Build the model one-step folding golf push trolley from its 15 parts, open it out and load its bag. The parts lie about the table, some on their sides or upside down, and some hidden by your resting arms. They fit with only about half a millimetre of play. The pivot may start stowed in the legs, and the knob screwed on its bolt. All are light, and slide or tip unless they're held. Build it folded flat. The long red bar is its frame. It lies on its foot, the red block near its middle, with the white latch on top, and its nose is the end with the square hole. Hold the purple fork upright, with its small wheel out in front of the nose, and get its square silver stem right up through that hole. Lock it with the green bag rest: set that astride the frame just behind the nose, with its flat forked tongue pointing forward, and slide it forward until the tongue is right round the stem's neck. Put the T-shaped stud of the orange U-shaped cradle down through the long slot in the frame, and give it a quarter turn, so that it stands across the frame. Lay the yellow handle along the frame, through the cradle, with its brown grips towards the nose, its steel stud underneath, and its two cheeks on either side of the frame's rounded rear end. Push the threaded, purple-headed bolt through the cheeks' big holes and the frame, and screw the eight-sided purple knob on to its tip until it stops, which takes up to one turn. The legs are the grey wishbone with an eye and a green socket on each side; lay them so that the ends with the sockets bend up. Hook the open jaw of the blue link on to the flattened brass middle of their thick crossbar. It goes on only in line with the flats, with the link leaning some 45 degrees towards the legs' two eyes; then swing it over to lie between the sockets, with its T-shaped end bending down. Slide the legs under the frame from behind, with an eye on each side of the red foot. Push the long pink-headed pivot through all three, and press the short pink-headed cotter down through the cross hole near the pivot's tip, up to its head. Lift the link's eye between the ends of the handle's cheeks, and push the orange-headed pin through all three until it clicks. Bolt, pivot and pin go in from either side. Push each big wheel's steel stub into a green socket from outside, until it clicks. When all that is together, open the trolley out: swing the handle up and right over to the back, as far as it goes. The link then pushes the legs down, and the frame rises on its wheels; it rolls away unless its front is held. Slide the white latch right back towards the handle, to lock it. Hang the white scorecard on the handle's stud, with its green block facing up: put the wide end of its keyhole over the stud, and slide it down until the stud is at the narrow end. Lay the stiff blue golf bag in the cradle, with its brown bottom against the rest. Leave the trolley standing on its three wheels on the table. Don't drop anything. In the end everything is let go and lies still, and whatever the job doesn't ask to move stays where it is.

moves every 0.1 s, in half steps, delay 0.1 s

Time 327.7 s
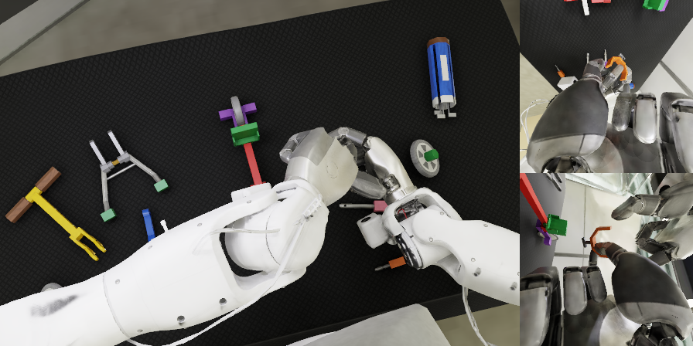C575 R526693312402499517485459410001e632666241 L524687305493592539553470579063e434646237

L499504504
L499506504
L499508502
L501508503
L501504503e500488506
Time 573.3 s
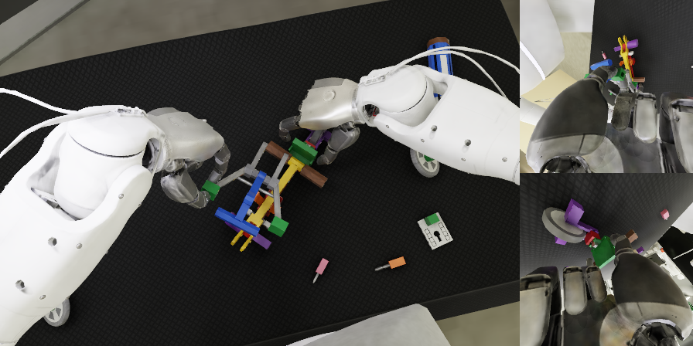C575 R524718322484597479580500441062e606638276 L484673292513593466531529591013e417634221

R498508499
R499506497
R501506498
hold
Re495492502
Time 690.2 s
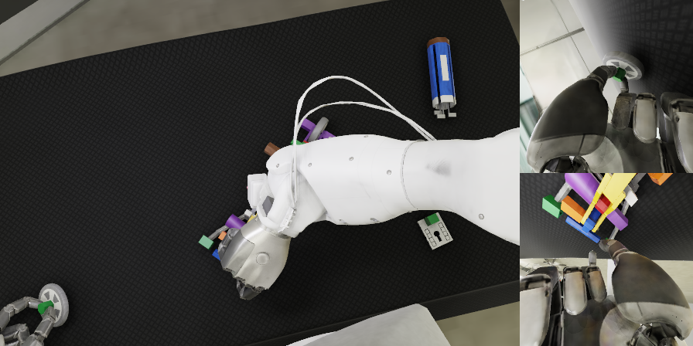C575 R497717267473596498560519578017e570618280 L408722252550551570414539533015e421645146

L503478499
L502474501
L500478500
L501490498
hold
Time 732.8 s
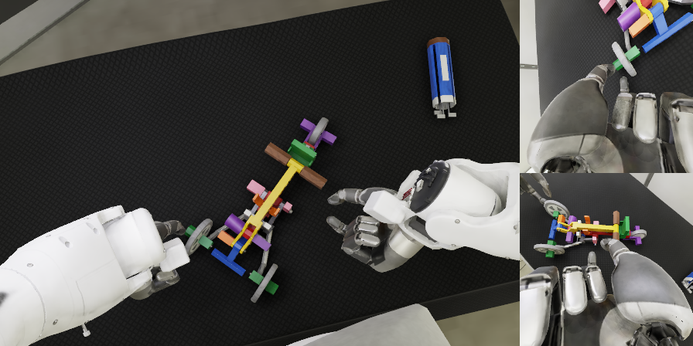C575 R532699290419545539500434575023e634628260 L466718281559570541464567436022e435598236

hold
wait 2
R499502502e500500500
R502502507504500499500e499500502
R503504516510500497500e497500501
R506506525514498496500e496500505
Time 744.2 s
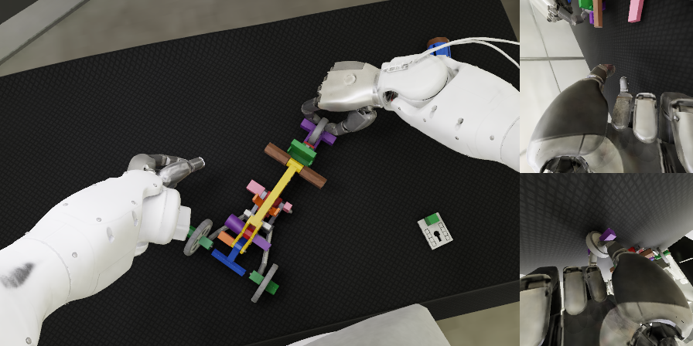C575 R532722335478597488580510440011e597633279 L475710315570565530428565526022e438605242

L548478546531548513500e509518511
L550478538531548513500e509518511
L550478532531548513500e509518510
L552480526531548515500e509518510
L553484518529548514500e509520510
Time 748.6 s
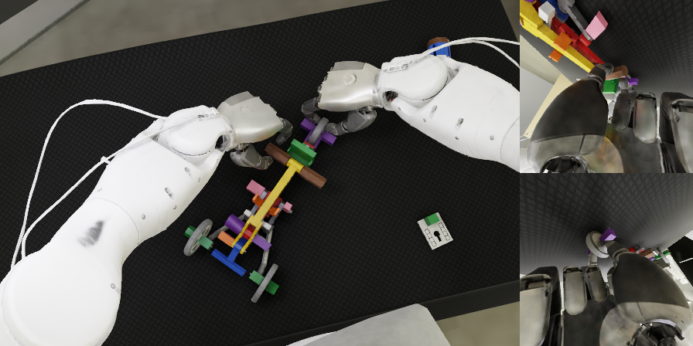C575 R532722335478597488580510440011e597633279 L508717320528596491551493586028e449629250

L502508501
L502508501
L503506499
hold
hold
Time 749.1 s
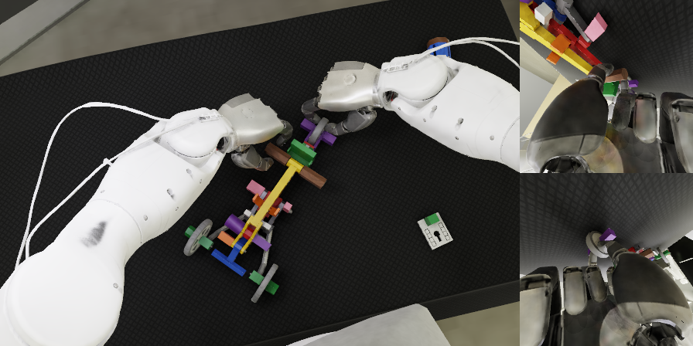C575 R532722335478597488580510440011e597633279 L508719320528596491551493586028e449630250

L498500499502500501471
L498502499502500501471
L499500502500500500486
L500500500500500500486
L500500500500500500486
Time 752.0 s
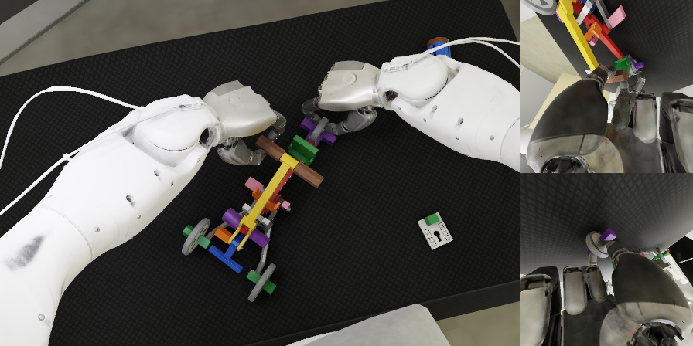C575 R532722335478597488579510440011e597633279 L504696315527596491551493586016e438614244

L494472494
L495476496
L495476496
L494474494
L494472494
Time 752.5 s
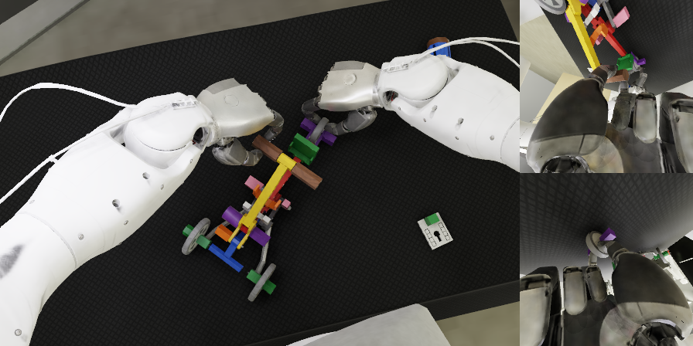C575 R532722335478597488579510440011e597633279 L503689313527596491551493586016e436610241

L495480496
L495480496
L494474494
L492472493
L495480496
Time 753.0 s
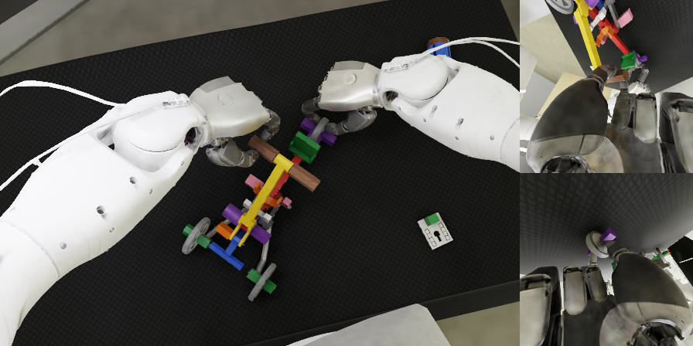C575 R532722335478597488579510440011e597633279 L501683311527596491551493586016e433606238

L496480494
L494476492
L492472493
L495482496
L496482494
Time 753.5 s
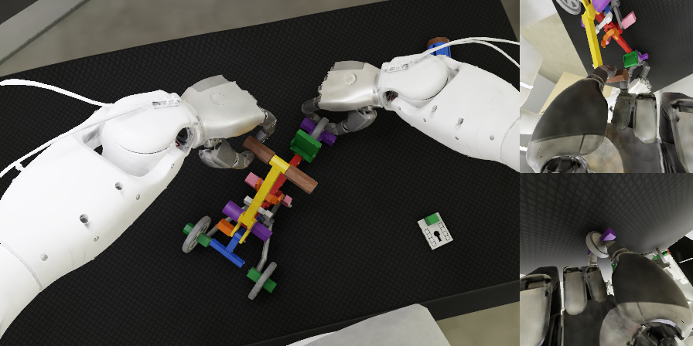C575 R532722335478597488579510440011e597633279 L500678309527596491551493586016e431603235

L494476492
L493472491
L496484494
L496484494e489502490
L493478491e484500484
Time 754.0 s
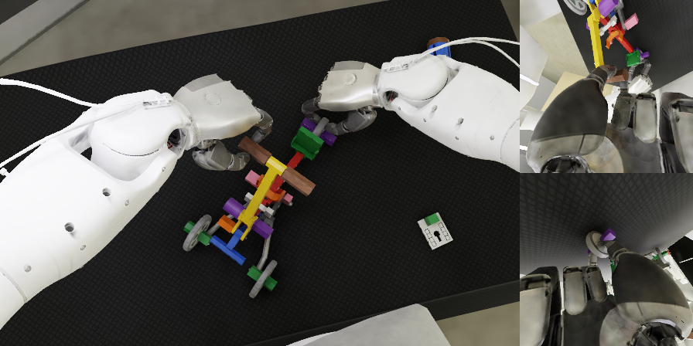C575 R532722335478597488579510440011e597633279 L498673307527596491551493586016e428601231

L491478490
L491476489
L491474489
L493478491
L493480491
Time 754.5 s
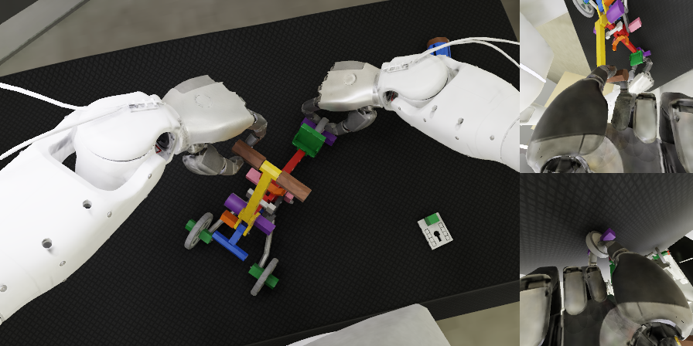C575 R532722335478597488579510440011e597633279 L496668304527596491551493586016e425599227

L491478489
L493480489
L491480489
L490478486
L493484491
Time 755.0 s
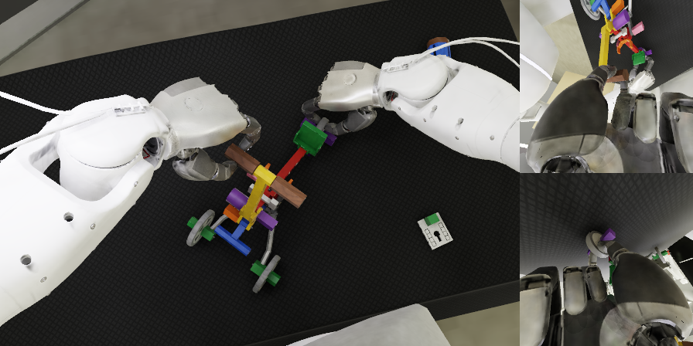C575 R532722335478597488579510440011e597633279 L494662300527596491551493586016e423597223

L491486490
L488482485
L493486489
L491488489
L486486485
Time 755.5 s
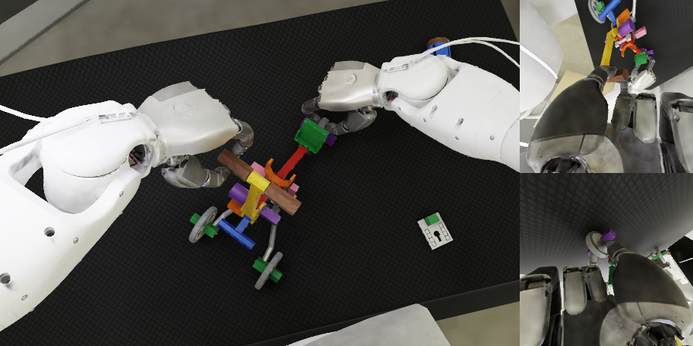C575 R532722335478597488579510440011e597633279 L491659297528596491551493586016e420596218

L485484482
L488486481
L486490480
L486494480e483514475
L486496480e483516475
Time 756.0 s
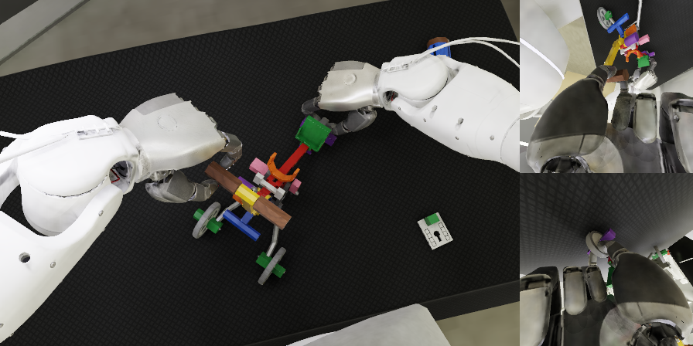C575 R532722335478597488579510440011e597633279 L488656292527596491551493586016e417597212

L484500480
L484502480
L484506478
L490504486
L491504489
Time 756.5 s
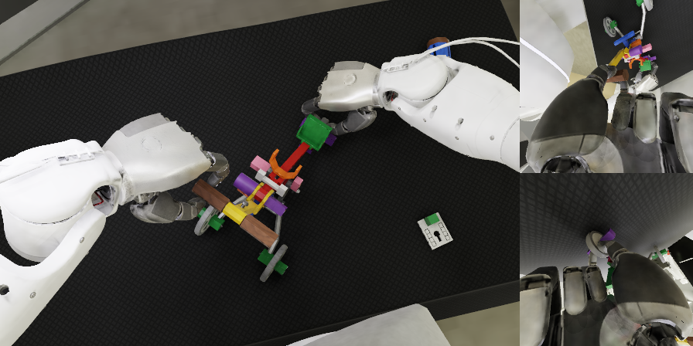C575 R532722335478597488580510440011e597633279 L484658287528596491551493586016e414600206

L488508485
L488508485
L494504492
L494504492
L493508491
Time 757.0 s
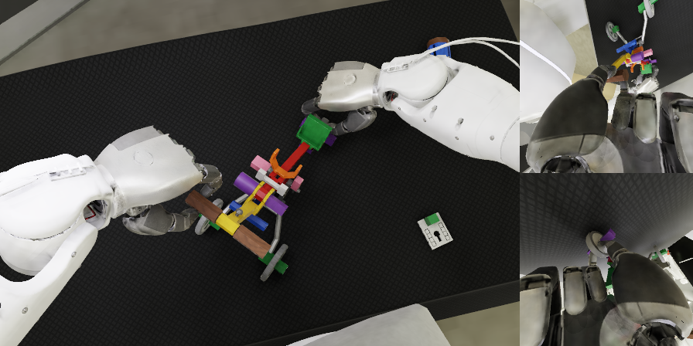C575 R532722335478597488580510440011e597633279 L482660283527596491551493586016e412602203

L493508491
L494508492
L494508494
L494506494
L498504495
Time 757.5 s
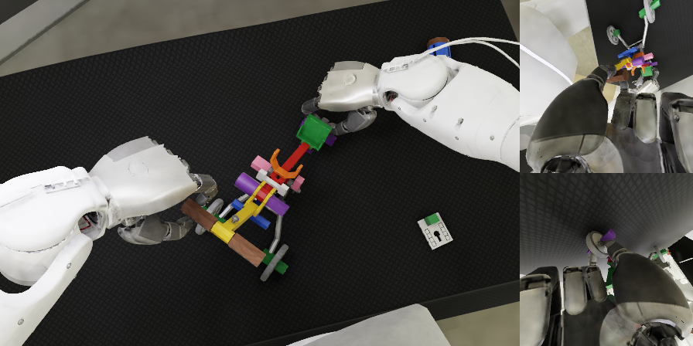C575 R532722335478597488580510440011e597633279 L480662281528596491551493586016e411603200

L497504497
L495506496
L498506495
L498504495
L497504497
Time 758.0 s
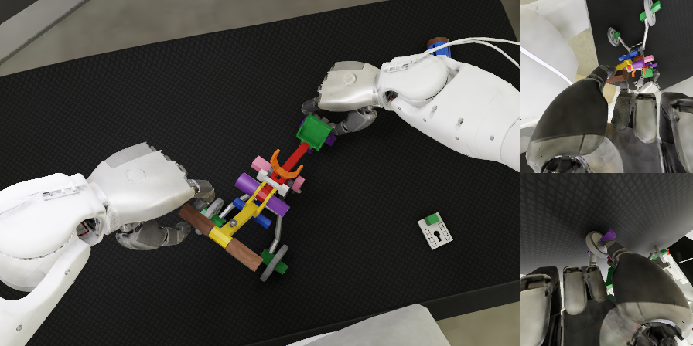C575 R532722335478597488580510440011e597633279 L479663280528596491551493586016e410604199

L497506497
L497504497
L497504497
L497506497
L497506497
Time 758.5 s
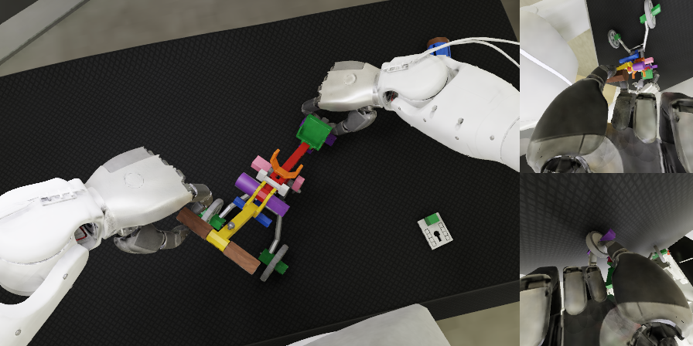C575 R532722335478597488579510440011e597633279 L478664279528596492551493586016e410605198

L498506495
L498506495
L497504497
hold
hold
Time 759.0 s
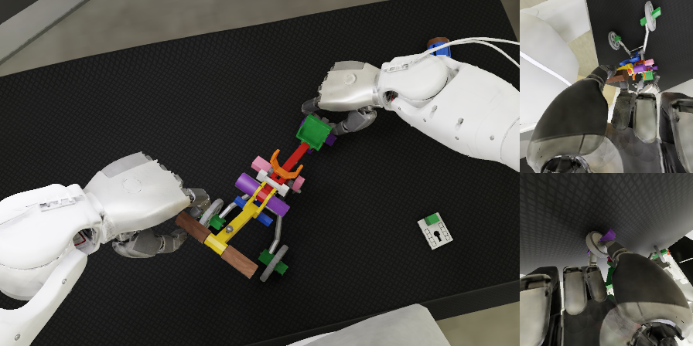C575 R532722335478597488579510440011e597633279 L478665278528596491551493586016e409605197

hold
hold
R500500500500500500514
R500500500500500500511
R500500500500500500507
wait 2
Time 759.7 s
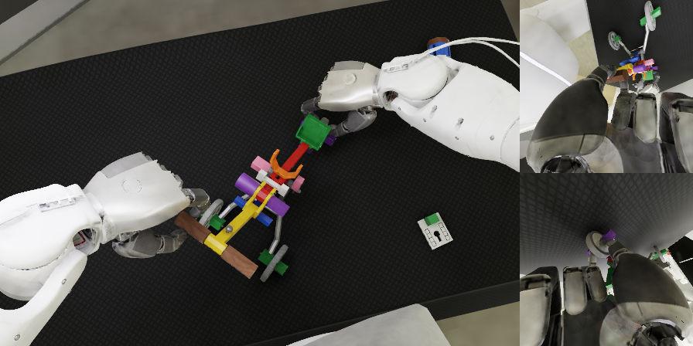C575 R532722335478597488579510440017e597632279 L478665278528596492551493586016e409606197

hold
R502488501
R506476502
R509474505
R507474504
R507472504
R507474504
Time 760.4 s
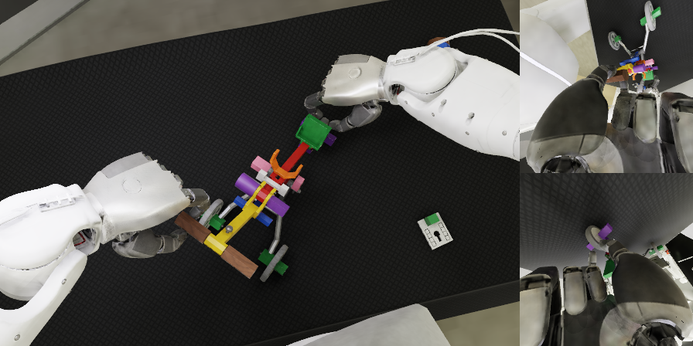C575 R533716335478597488579510440017e600629279 L478665278528596492551493586016e409606197

R503486503
R501496503
hold
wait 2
R496480499497502501500e504490499
R487430495492504504500e521464495
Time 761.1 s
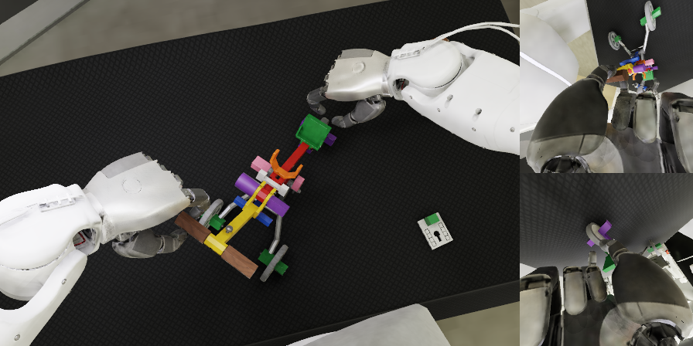C575 R534712335478597487579509440017e602624278 L478665278528596492551493586016e409606197

R477374488489504507500e536438487
R475346474489502507500e545428480
R479356468490500505500e543436475
R488404475495500502500e527460482
R495462490e511484491
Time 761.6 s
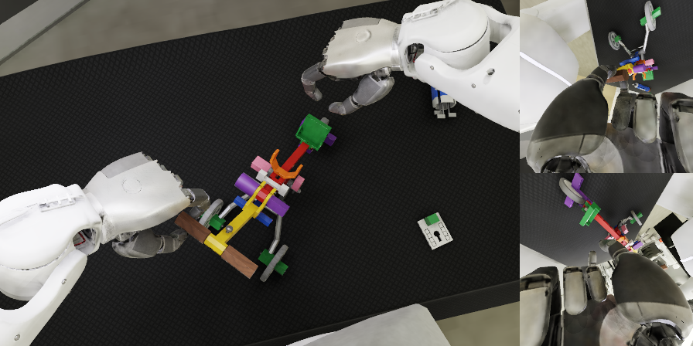C575 R528680329474594478578507438017e610612275 L478665278528596492551493586016e409606197

R500494500
hold
hold
hold
hold
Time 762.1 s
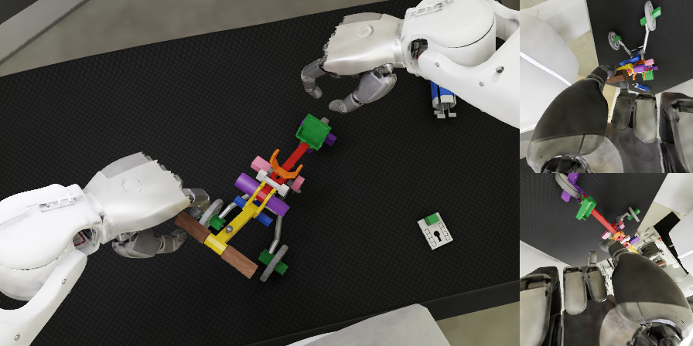C575 R528679329474594478578507438017e611611274 L478665278528596492551493586016e409606197

hold
R478512471490496505500e499518504
R434534410470492513500e501554509
R414540369459488515500e504580508
R438526396468490512500e506566502
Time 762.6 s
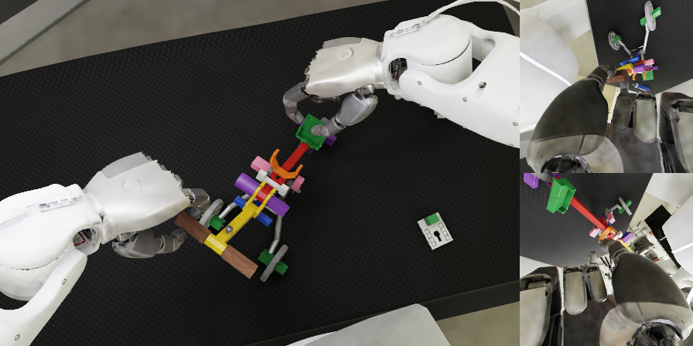C575 R516684312469586460581502442017e611617275 L478665278528596492551493586016e409606197

R478510459487496506500e503528499
R498502493
hold
hold
hold
R498502499500502500540
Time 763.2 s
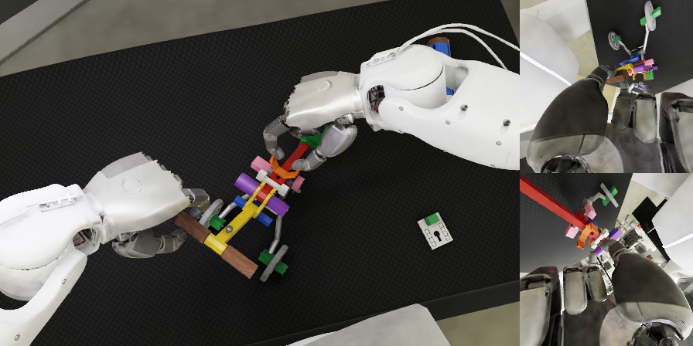C575 R513685307467583454582501443017e612624275 L478665278528596492551493586016e409606197

R497506497500500500540
R498508495500500500528
R498510495501500498513
R497510497501500498506
R496508494
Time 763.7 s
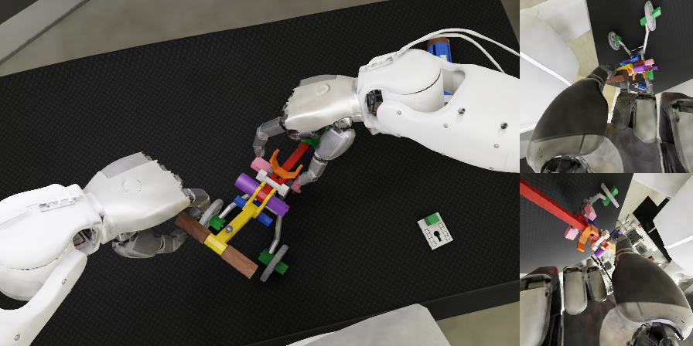C575 R512687306467583454582501443066e611624275 L478665278528596492551493586016e409606197

R496508494
R498510495
R498510495
R495508496
R495508496e501516498
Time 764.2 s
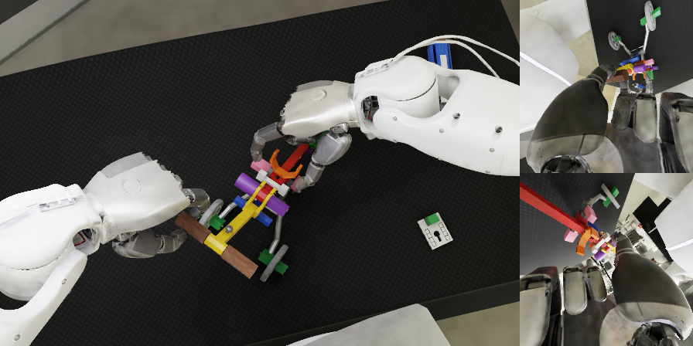C575 R511689304467583454582501443067e611626275 L478665278528596492551493586016e409606197

R498510495e503516499
R501508496
R499504497
R499506497
R497506497
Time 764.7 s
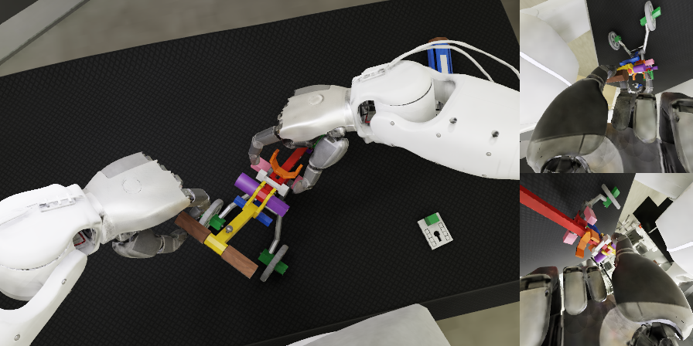C575 R511691304467583455582501443067e611627275 L478665278528596492551493586016e409606197

R497506497
R497506497
R499506497
R499506497
R497506497
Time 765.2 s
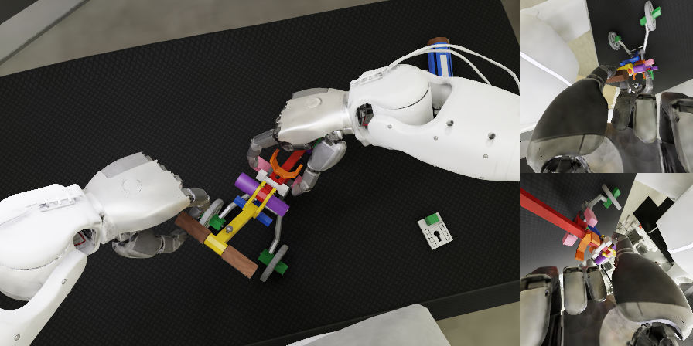C575 R510692303467583455582501443067e611628276 L478665278528596492551493586016e409606197

R497508497
R498508495
R499506496
R499504497
Re503512499
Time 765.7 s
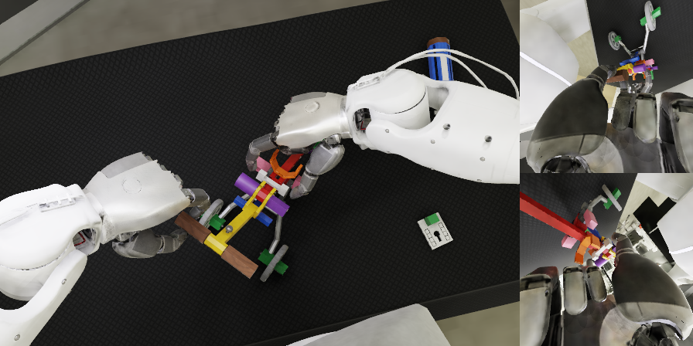C575 R510693302467583454582501443067e610629276 L478665278528596492551493586016e409606197

Re503510499
R502504501500500500460
R500502500500500500460
R498500499500500500460
R500500500500500500460
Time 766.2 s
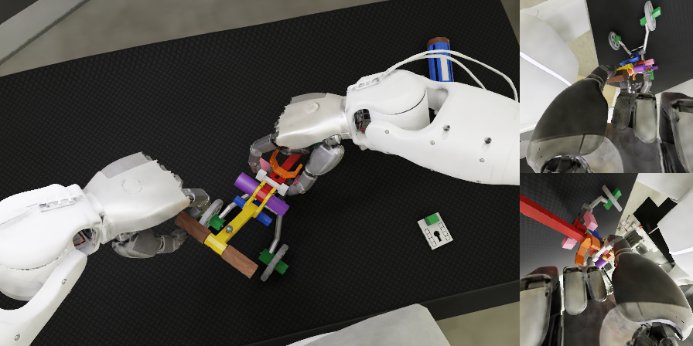C575 R510694302467583455582501443052e611630275 L478665278528596492551493586016e409606197

R500500500502500501460
hold
hold
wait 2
R499498497
R496496494
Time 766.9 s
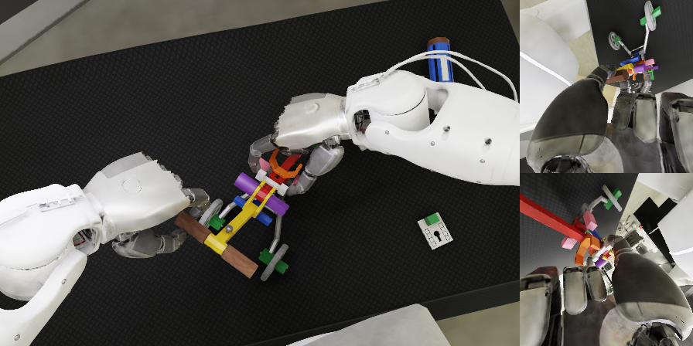C575 R510693302467583455582501443052e611630275 L478665278528596492551493586016e409606197

R496494494
R496494494
R496494492
R496494492
R496494494
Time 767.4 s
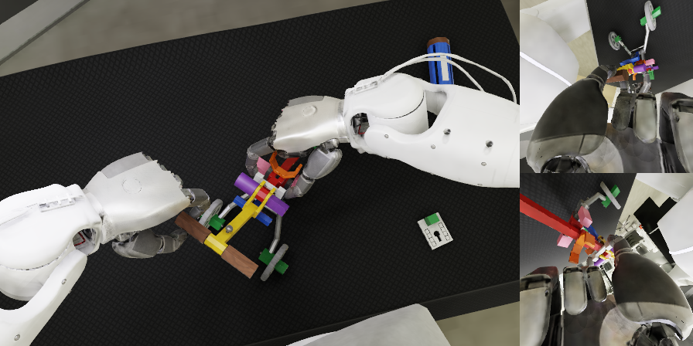C575 R508692300467583455582502443052e611629275 L478665278528596492551493586016e409606197

R496494494
R496496494
R497496497
R497496497
R497496497
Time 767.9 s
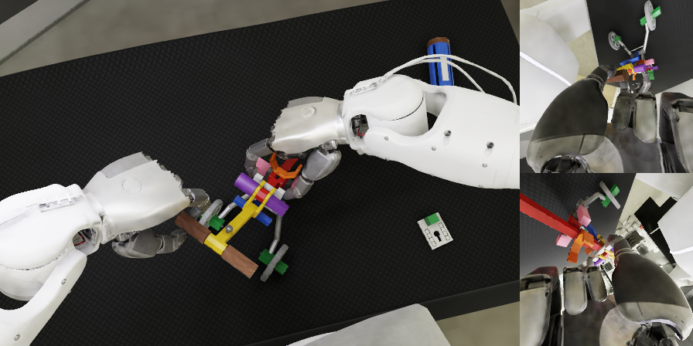C575 R508692300468584456582501442051e611629275 L478665278528596492551493586016e409606197

R497496497
R497496497
R497496497
R497496497
R497496497
R497496497
R497496497
R497496497
R497496497
R497496497497498501515
R497496497497498501515
R497496497499500502513
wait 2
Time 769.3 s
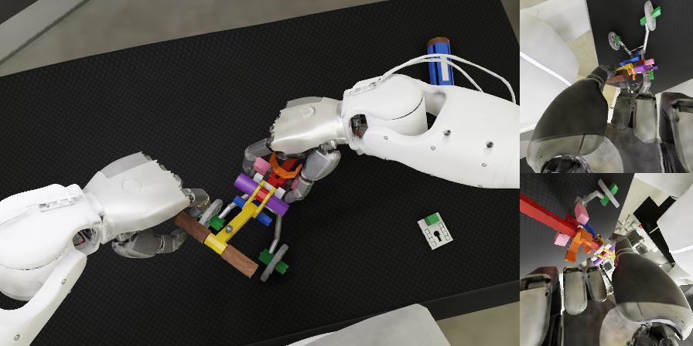C575 R508691300467583455582501443061e611629275 L478665278528596492551493586016e409606197

hold
hold
R502490505
R507480509
R511478512
R512480515
